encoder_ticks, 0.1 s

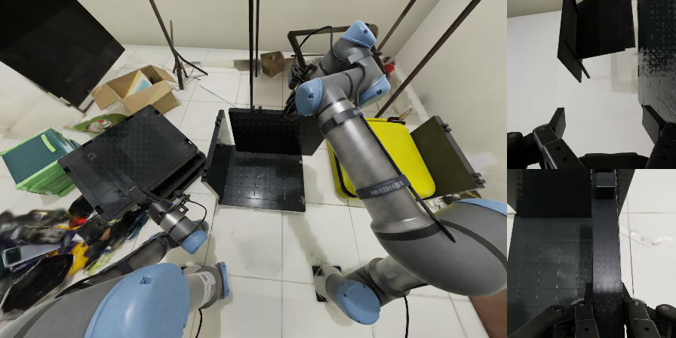R joints -69 -114 -57 -87 115 -62, 669 -92 411, 3 46 -89, 100 -7 -1, 26. L joints -73 -99 -151 81 124 99, 373 466 369, 61 78 16, 6 16 -99, 78. Camera 213 35 865, 42 0 -91, 0 -100 0
1267,751,1403,1059,3360,1339,26,1222,927,330,2969,3453,3169,78

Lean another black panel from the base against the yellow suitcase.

1257,892,1289,1014,3368,1311,0,1222,927,330,2969,3453,3169,79
